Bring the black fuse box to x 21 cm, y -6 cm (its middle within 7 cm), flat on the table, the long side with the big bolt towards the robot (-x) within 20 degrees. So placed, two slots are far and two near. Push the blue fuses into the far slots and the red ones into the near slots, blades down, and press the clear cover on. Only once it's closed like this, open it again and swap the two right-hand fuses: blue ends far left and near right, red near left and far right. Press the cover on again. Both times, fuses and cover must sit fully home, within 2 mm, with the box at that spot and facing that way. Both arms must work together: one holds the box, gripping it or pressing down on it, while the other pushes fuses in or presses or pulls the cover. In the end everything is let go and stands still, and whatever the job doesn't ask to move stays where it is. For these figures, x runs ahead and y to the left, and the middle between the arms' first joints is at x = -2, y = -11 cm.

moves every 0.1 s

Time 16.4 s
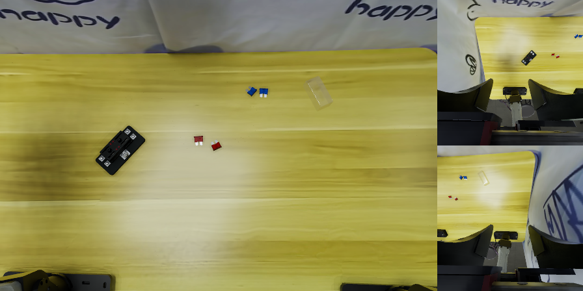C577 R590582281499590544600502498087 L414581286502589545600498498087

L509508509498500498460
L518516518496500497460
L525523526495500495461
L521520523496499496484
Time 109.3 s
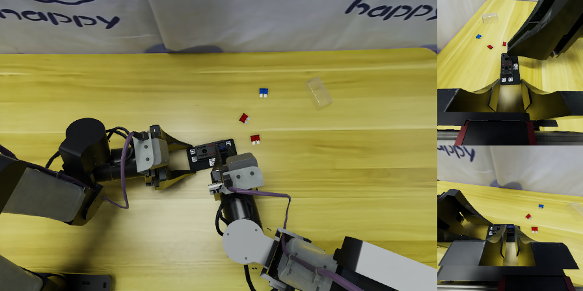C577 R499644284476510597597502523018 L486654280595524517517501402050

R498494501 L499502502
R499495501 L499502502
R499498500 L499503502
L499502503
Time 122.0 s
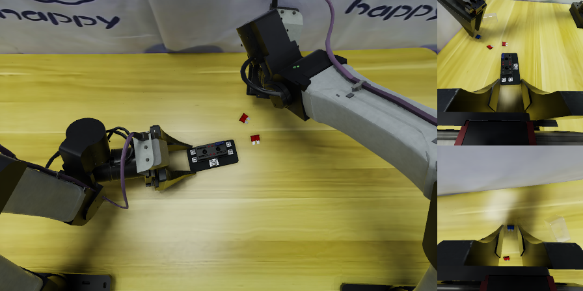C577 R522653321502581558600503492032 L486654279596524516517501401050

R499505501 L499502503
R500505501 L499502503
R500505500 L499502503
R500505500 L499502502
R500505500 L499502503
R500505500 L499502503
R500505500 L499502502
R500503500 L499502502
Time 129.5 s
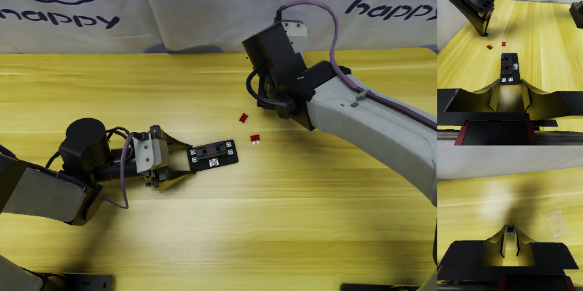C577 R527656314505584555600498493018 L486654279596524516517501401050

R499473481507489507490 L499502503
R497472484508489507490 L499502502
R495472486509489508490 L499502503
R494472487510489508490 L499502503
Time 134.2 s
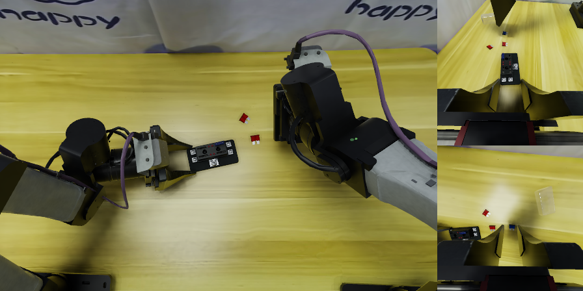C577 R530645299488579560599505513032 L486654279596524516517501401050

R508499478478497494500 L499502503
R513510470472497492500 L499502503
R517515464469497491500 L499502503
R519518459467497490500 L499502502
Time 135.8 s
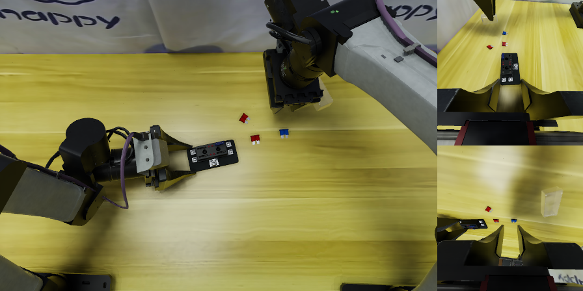C577 R529644304492599514599506513032 L486654279596524516517501401050

R509527489488501495500 L499502503
R509524489488501495500 L499502503
R509522489489501496500 L499502503
R508518490489502496500 L499502503
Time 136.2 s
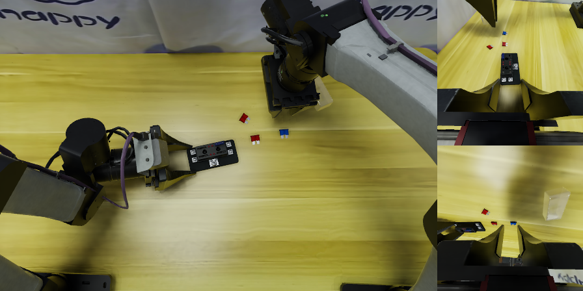C577 R529648303494599511599505513032 L486654279596524516517501401050

R508517489490502496500 L499502502
R508518489490502496500 L499502503
R509520488489502496500 L499502503
R509521488489502496500 L499502503
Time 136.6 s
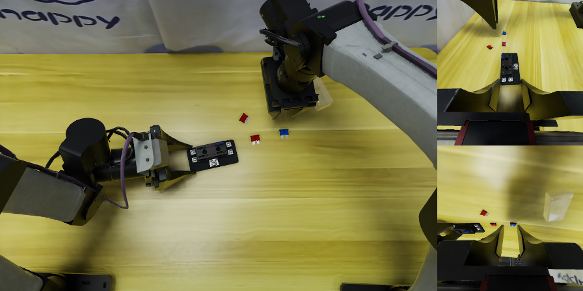C577 R529650303495599509599504513032 L486654279596524516517501401050

R509519488489502496500 L499502503
R508515489490502496500 L499502503
R508513490491502497500 L499502503
R508512490491502497500 L499502502
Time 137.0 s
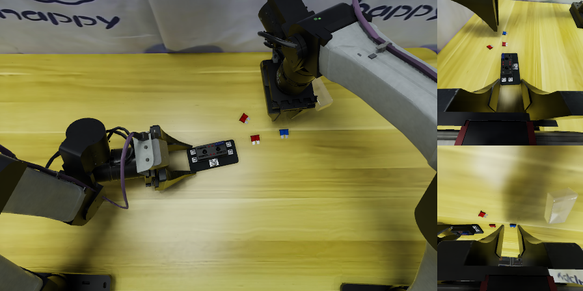C577 R529652302495600507599504513032 L486654279596524516517501401050

R508511490491502497500 L499502502
R507510491492501497500 L499502503
R505505492495501498500 L499502503
R502500495497501499500 L499502502
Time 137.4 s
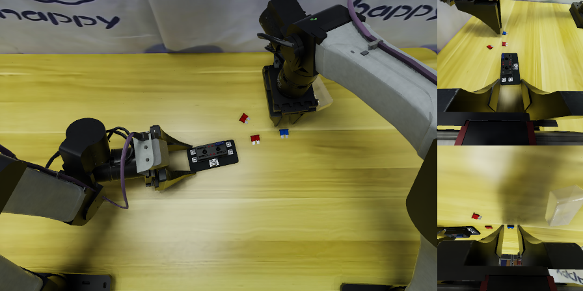C577 R531655300498600501599502512032 L486654279596524516517501401050

R501498498 L499502502
L499502503
L499502503
L499502503
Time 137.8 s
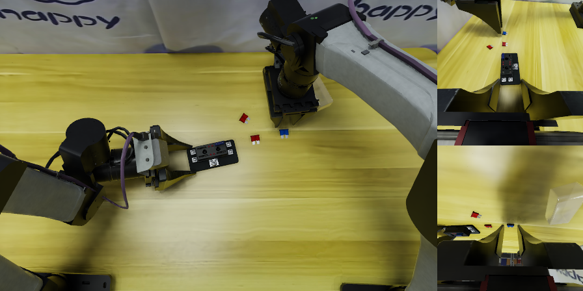C577 R531654300498600500599502511032 L486654279596524516517501401050

L499502503
R500503499500502500500 L499502503
R500505497499505500500 L499502503
R501506496499506499500 L499502502
R501506496499505499500 L499502502
R501506496499504499500 L499502502
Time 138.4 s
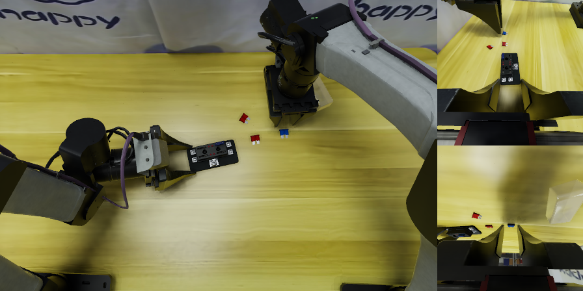C577 R531654300498600500600502508032 L486654279596524516517501401050

R502506496 L499502503
R502506496 L499502503
R502506496 L499502502
R501504499 L499502503
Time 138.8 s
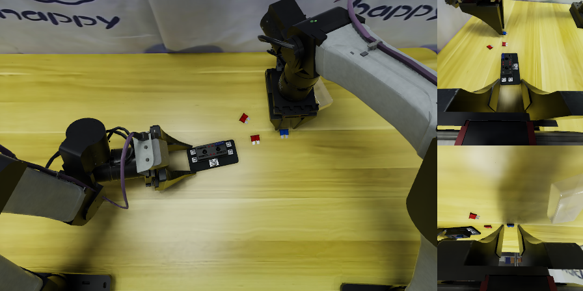C577 R532656298499600498600501506032 L486654279596524516517501401050

R500502502 L499502503
R499500503 L499502503
R499500503 L499502502
L499502502
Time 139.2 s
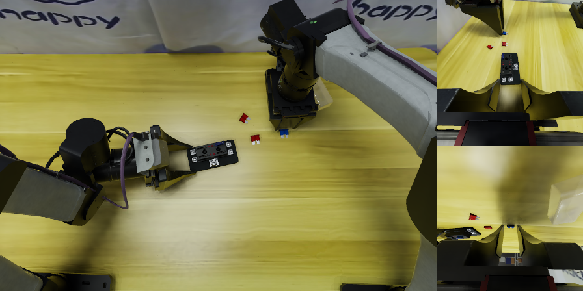C577 R532656298498600498600502505032 L486654279596524516517501401050

L499502503
L499502503
L499502503
R501502499 L499502503
R501504499499499500500 L499502503
R501506498498499499500 L499502503
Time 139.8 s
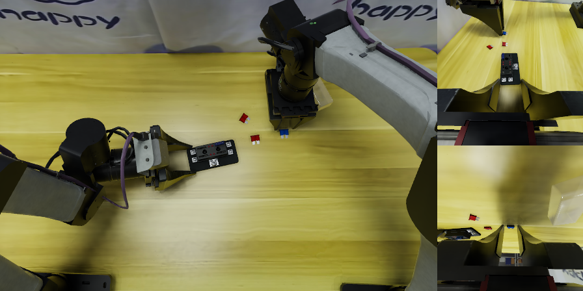C577 R532656298498600499600502505032 L486654279596524516517501401050

R501506498 L499502503
R501507498 L499502502
R501506498498500499500 L499502502
R501505498 L499502502
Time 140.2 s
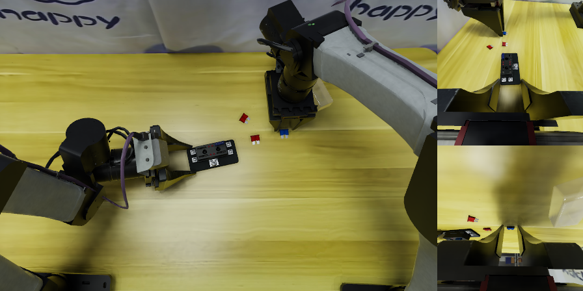C577 R532657298499600498600501505032 L486654279596524516517501401050

R501505498 L499502503
R501505498 L499502503
R501505498 L499502503
R501504498 L499502502
R501505498 L499502503
R501504498 L499502503
R501504498 L499502503
R501504498498499499475 L499502503
R501504498498499499475 L499502503
R499504498499499500485 L499502503
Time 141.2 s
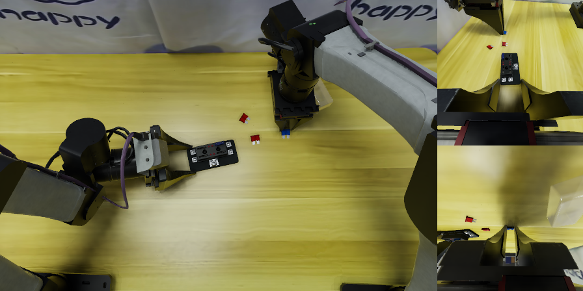C577 R533657298500600497600500505017 L486654279596524516517501401050

R498504499499499500491 L499502502
R498504499499499500491 L499502503
R498504499499499501491 L499502503
R498504499 L499502503
R497504499 L499502503
R497504499 L499502503
R497504499 L499502503
R497504499 L499502503
R497504499 L499502502
R498504499 L499502502
R497504499 L499502502
R495482504505499503490 L499502503
R492460510511499506490 L499502503
R488444514518498508490 L499502503
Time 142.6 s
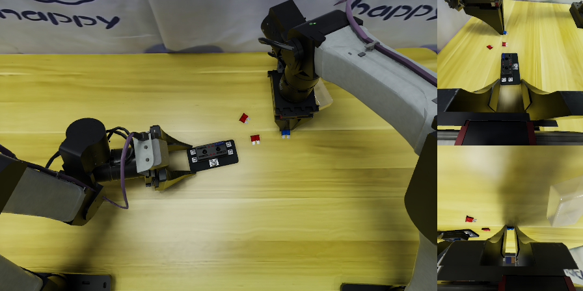C577 R533656298499600498600501505017 L486654279596524516517501401050

R483428518524497510490 L499502503
R479435521529494510490 L499502503
R475452522530492507490 L499502502
R472473519530491504490 L499502502
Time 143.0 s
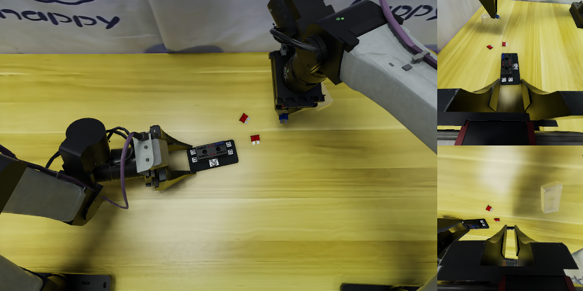C577 R528643302492598519599507509017 L486654279596524516517501401050

R471483522531491502490 L499502502
R470479525534491503490 L499502503
R469469530537492504490 L499502503
R467460531539493506490 L499502502
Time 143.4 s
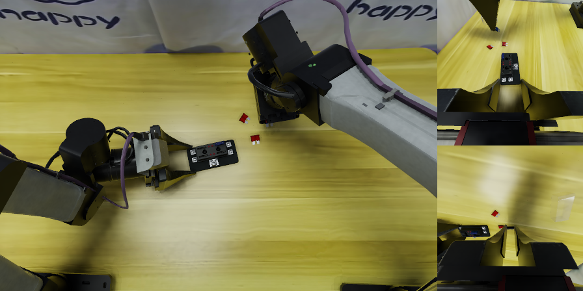C577 R521647302491593537598502519017 L486654279596524516517501401050

R465455531540494507490 L499502503
R465453527540495508490 L499502502
R465451525540496509490 L499502503
R464448522540497511490 L499502502
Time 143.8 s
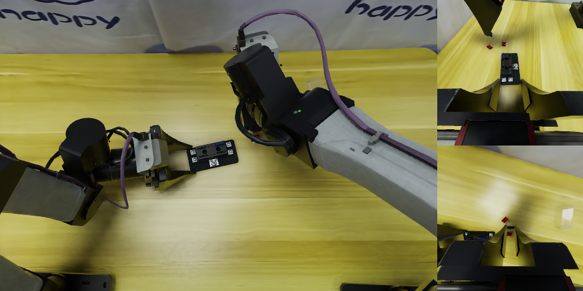C577 R514646304486580559597498525017 L486654279596524516517501401050

R463444521541498512490 L499502503
R462440517541499514490 L499502503
R462437514541500515490 L499502503
R462435508540502517490 L499502503
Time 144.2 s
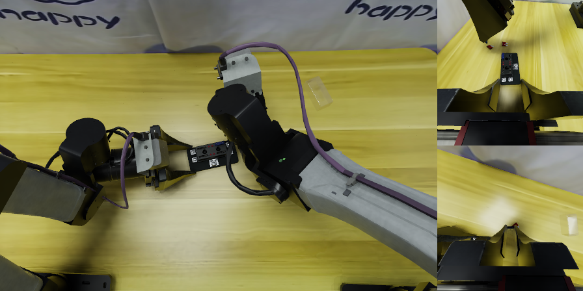C577 R505644303480561577596495529017 L486654279596524516517501401050

R463433504540503519490 L499502503
R464434497539505522490 L499502503
R465437492538507524490 L499502502
R470442484535509526490 L499502502
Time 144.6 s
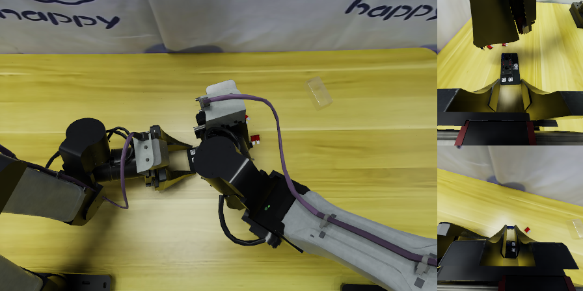C577 R494638298474534590596498529018 L486654279596524516517501401050

R475451477532510526490 L499502503
R486463475525510523490 L499502503
R492469477521510522490 L499502503
R498472487515509518490 L499502502
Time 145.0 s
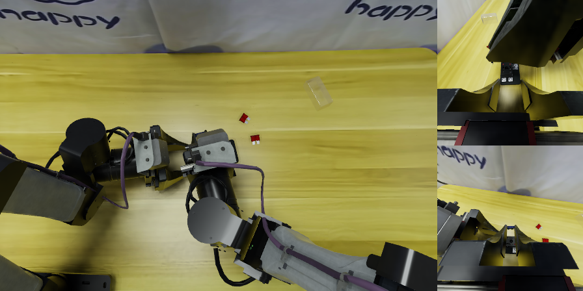C577 R488637289475513596597504525018 L486654279596524516517501401050

R500477493511507514490 L499502503
R500481497507505509490 L499502503
R499487497505503506490 L499502503
R498493495503501503490 L499502502
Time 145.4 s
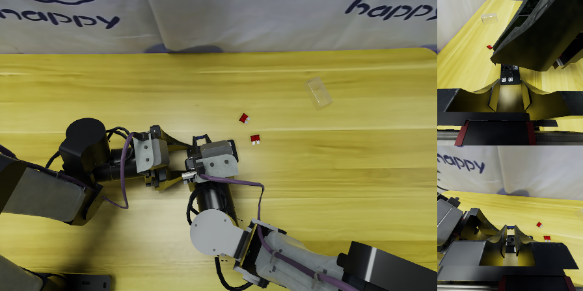C577 R489638287478509597597506522018 L486654279596524516517501401050

R497497495503500502490 L499502502
R497492496503500503490 L499502502
R497492496503500503490 L499502503
R497491496503500503490 L499502503
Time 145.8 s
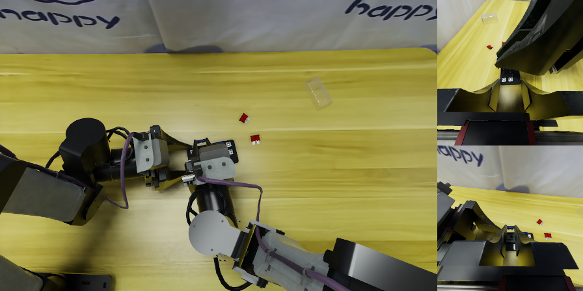C577 R489642287478510597597504522018 L486654279596524516517501401050

R497492495503500503490 L499502503
R497490496503500503490 L499502503
R497489496503500504490 L499502503
R496489497503500504490 L499502503
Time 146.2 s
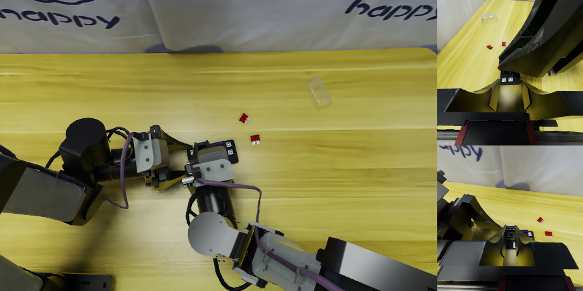C577 R489644286477512597597502522018 L486654279596524516517501401050

R496492496503500503490 L499502503
R496492496503500503490 L499502502
R496492496503500502490 L499502502
R496492496 L499502502
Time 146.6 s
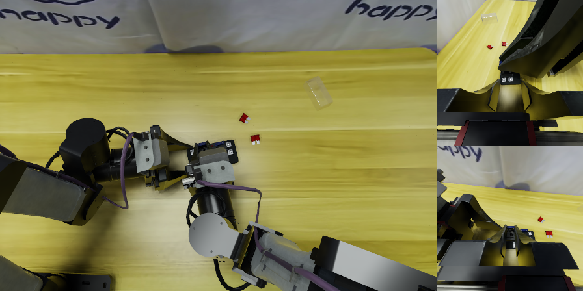C577 R489644286478510597598503522018 L486654279596524516517501401050

R496492496 L499502503
R496492496 L499502503
R496492496 L499502503
R496492496 L499502503
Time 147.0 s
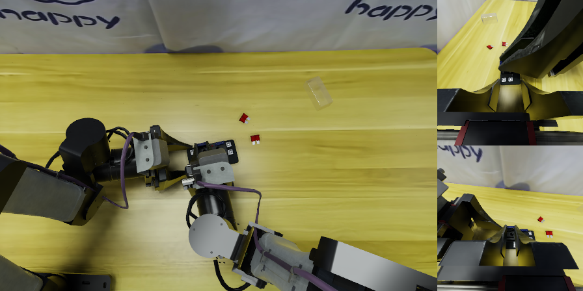C577 R489644286478510597598502522018 L486654279596524516517501401050

R496492497 L499502503
R498492499 L499502502
R500492501 L499502503
R500492502501501503490 L499502503
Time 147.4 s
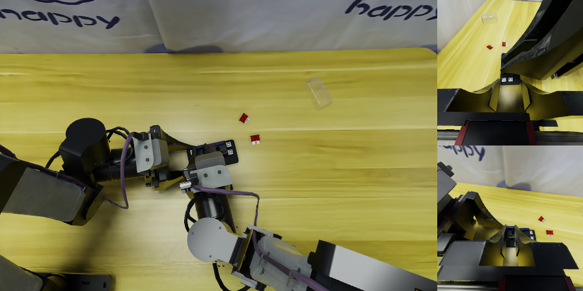C577 R488644285477510597597501523018 L486654279596524516517501401050

R500493501501501503490 L499502503
R499493501 L499502503
R499494501 L499502503
R499495501 L499502503
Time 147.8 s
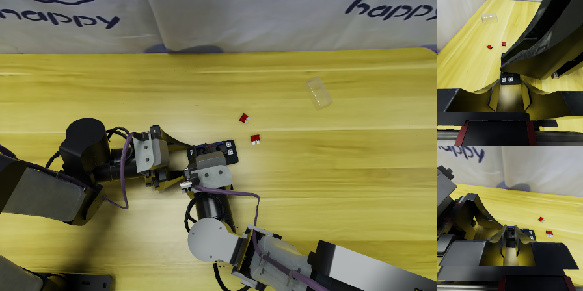C577 R488644285478509597597502522018 L486654279596524516517501401050

R499495501 L499502503
R499495501 L499502502
R499496501 L499502502
R499496501 L499502502
R499496501 L499502503
R499496500 L499502503
R499496500 L499502503
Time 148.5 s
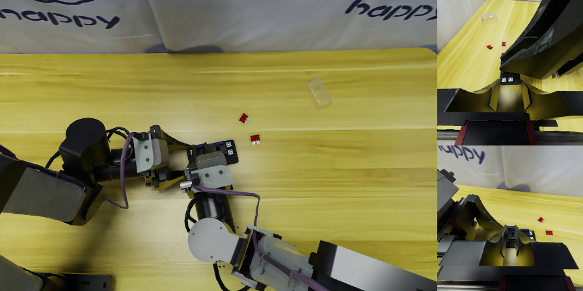C577 R488643285478509597597503522018 L486654279596524516517501401050

R499498500 L499502503
L499502503
L499502503
L499502503
R501507500499500498490 L499502503
R502513500499500497490 L499502502
R503516499498500496490 L499502502
R503520499498500495490 L499502503
R504523499498500494490 L499502503
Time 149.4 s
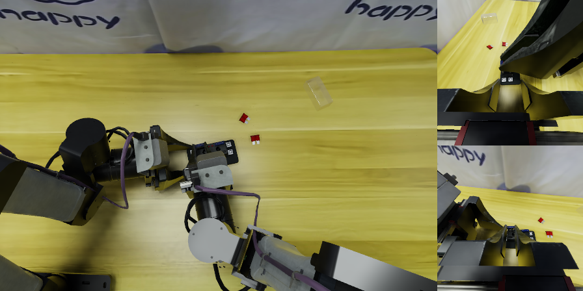C577 R488643285478509597597503522018 L486654279596524516517501401050

R506526498497500493490 L499502503
R506527498497500493490 L499502503
R506524498497500493490 L499502503
R507525498497500493490 L499502503
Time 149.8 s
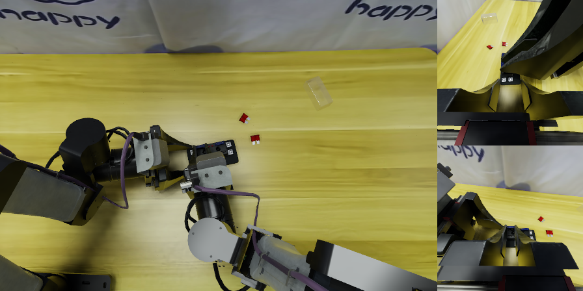C577 R488644285478510597597502522018 L486654279596524516517501401050

R508527497497500492490 L499502502
R508529497497500492490 L499502502
R508528497497500492490 L499502503
R508524497497500493490 L499502503
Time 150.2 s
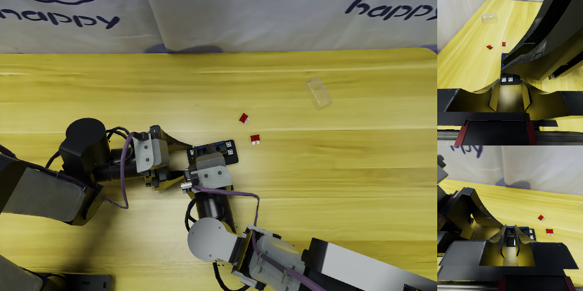C577 R489646285478511597598500522018 L486654279596524516517501401050

R507522497497500493490 L499502503
R507522497497500493490 L499502502
R507522497497499493490 L499502503
R507522497497499493490 L499502503
R507521497497500494490 L499502503
R507521497497499493490 L499502503
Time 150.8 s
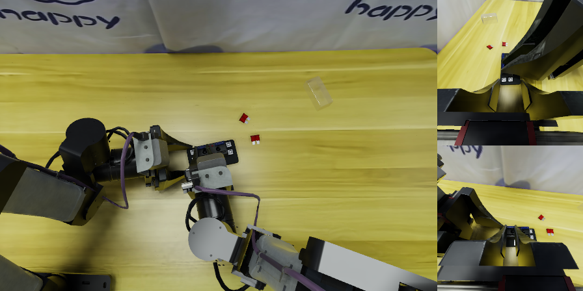C577 R489647285478510597598501522018 L486654279596524516517501401050

R507520497497499493490 L499502503
R506517497497499493490 L499502503
R506513497498499493490 L499502503
R505513497498499493490 L499502503
R504508498499499496490 L499502503
R502503499499500498490 L499502503
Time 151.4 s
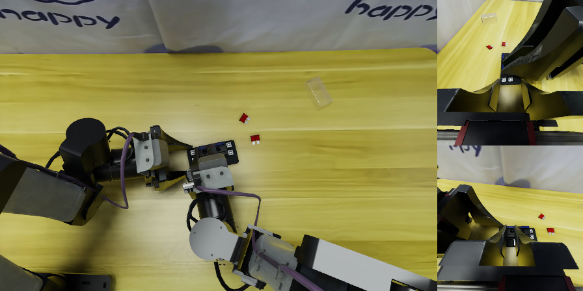C577 R489648285478510597598501522018 L486654279596524516516501401050

R502503499499500498514 L499502503
R502502499499500498507 L499502503
R501502499499499498505 L499502503
R501500499 L499502503
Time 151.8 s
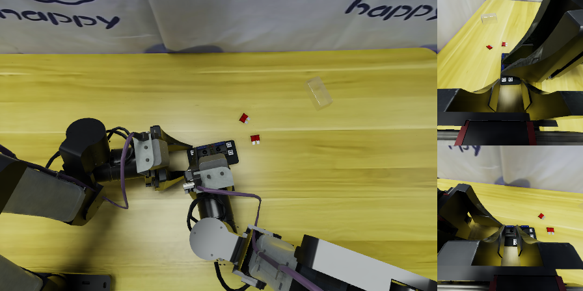C577 R489648285478510597598501522025 L486654279596524516516501401050

R503477507502502505500 L499502503
R506455516504504510500 L498502503
R509443530503505511500 L498502503
R511433545503506512500 L499502503
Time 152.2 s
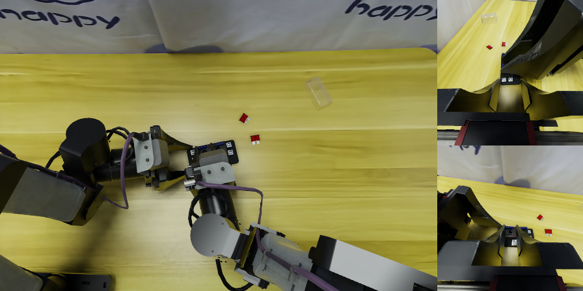C577 R490646286476514596597500524025 L486654280596524517517501401050

R511437541504507513508 L499502502
R517447547502510509508 L499502500
R509465541498504504506 L499502500
R504476541494501501500 L499502500
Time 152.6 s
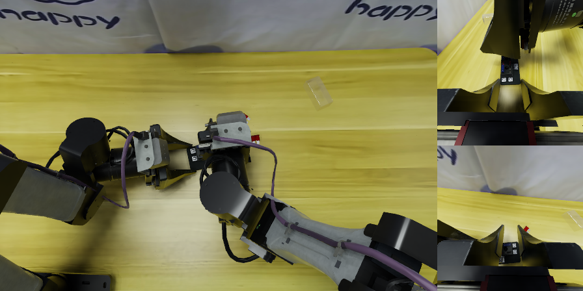C577 R499642299487519597599498514032 L486654280595524517518501402050

R498472532497499504500 L499502500
R502472531495499505500 L499502500
R505472531493499505500 L499502500
R505470534493499505500 L499502500
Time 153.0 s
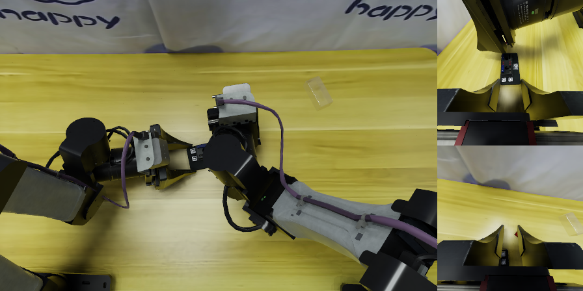C577 R505647307491534594599491513032 L486654280595524517518501402050

R510471536490500505500 L499502500
R511475533486499505500 L499502500
R509478526483498505500 L499502500
R507477522482498506500 L499502500
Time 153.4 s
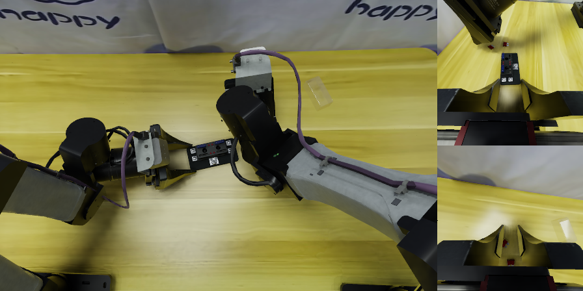C577 R514651315496553585599490511032 L486654280595524517518501402050

R502477513481497506500 L499502500
R498477507480497507500 L499502500
R494477501479497507500 L499502500
R493479496478497506500 L499502500
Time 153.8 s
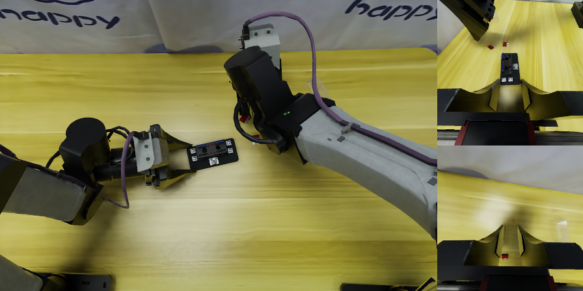C577 R517651316495572569599494514032 L486654280595524517518501402050

R491482490477497506500 L499502500
R491486485475498505500 L499502500
R492486479474499505500 L499502500
R492482477474499505500 L499502500
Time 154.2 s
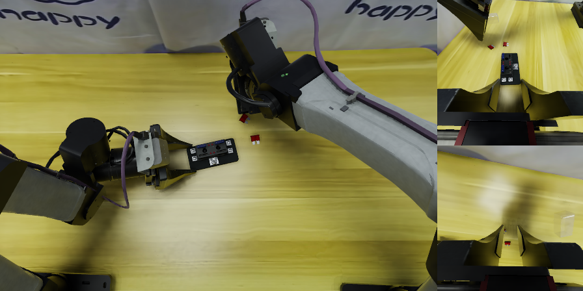C577 R515650310493588546599499517032 L486654280595524517518501402050

R493476474475500505500 L499502500
R494473472475501505500 L499502500
R496476472475502504500 L499502500
R498479471476503503500 L498502500
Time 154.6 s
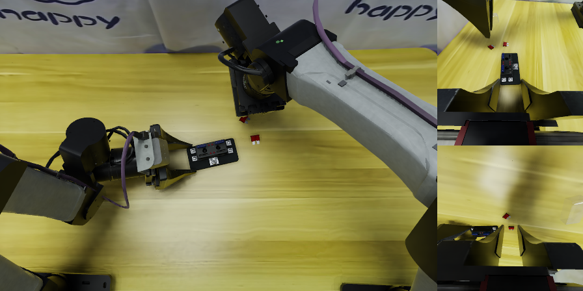C577 R514647303493597522599503515032 L486654280595524517518501402050

R499489477481503502500 L499502500
R500495483485503501500 L499502500
R499499492491502501500 L499502500
R497501500495502502500 L499502500
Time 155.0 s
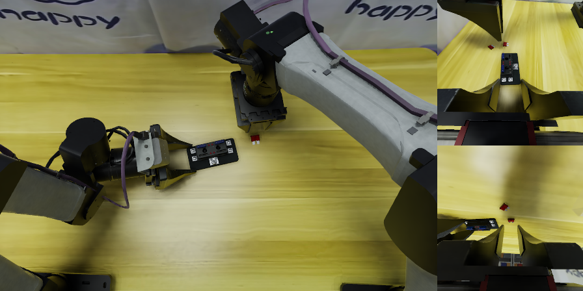C577 R516651295498600504599502513032 L486654280595524517518501402050

R495495505499501503500 L499502500
R494494507501501504500 L499502500
R494493509502501504500 L499502500
R493494509502501504500 L499502500
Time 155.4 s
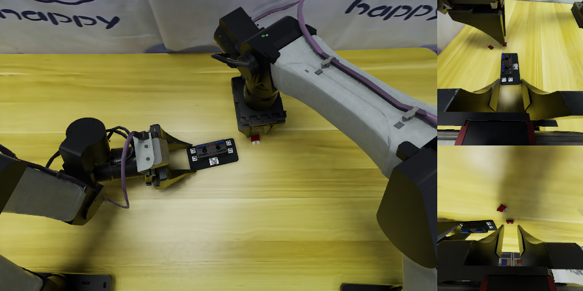C577 R517653294500600500599500513032 L486654280595524517518501402050

R493493509502501504500 L499502500
R494494509502501504500 L499502500
R493494509502501504500 L499502500
R494495509502501504500 L498502500
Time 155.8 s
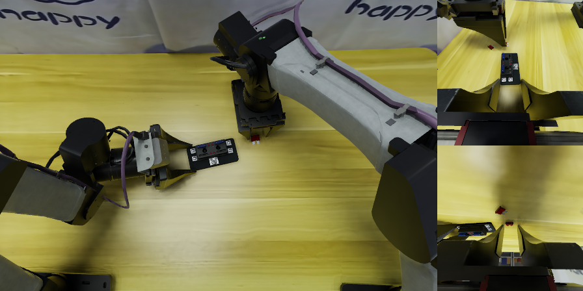C577 R517656293501600498599499513032 L486654280595524517518501402050

R494496509501501504500 L498502500
R493493509502501504500 L499502500
R493490510503501505500 L499502500
R492488511503501505500 L499502500
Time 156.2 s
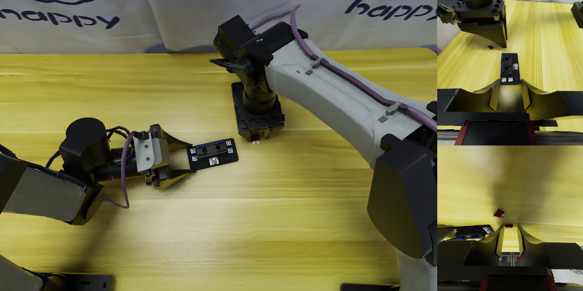C577 R517657293502600497599499513032 L486654280595524517518501402050

R492488511504501505500 L499502500
R492488511504501505500 L499502500
R492488511504501505500 L499502500
R493488511504501505500 L499502500
R494490509503501504500 L499502499
R496492506502501503500 L499502499
